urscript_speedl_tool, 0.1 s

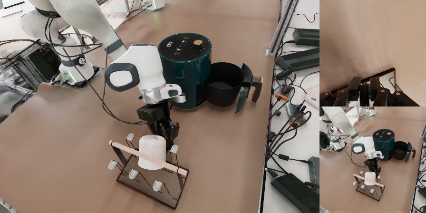R -43 587 315, 12 88 -46, 78 -37 -51, 15. Camera 646, -9 75 65, 99 12 0

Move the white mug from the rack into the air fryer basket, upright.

speedl(in_tool([0.016, 0.043, -0.147, 0.45, 0.39, 0.15]), a=5)
rq_move(255)
